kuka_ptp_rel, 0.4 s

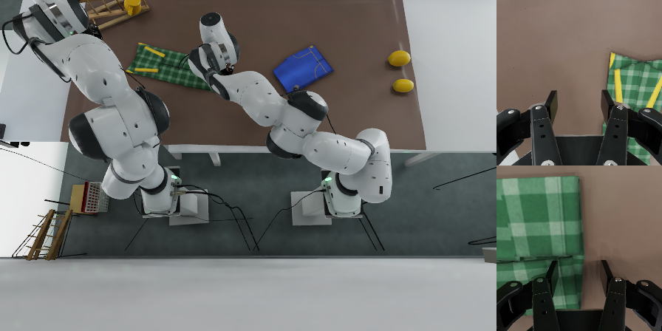R joints -94 -55 124 -78 47 110 40, 464 146 17, 0 0 -100, -21 -98 0, 51. L joints 61 -28 -37 -129 -17 106 -42, 411 577 230, 0 0 -100, 98 -21 0, 51. Camera -237 15 1139, 25 0 -97, 1 -100 0

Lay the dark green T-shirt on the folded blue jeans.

R: PTP_REL {A1 -0.01, A2 0.05, A3 -0.05, A4 -0.03, A5 0.00, A6 -0.08, A7 0.02}
R: GRIP(47.1)
L: GRIP(51.0)
